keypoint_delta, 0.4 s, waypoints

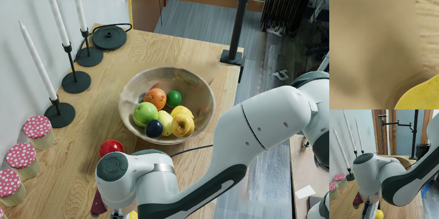R -112 1044 373, 1 100 -1, 16 0 99, 78. Camera 1087, 0 80 59, 100 0 0

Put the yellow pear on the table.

R499501500499500496499501505
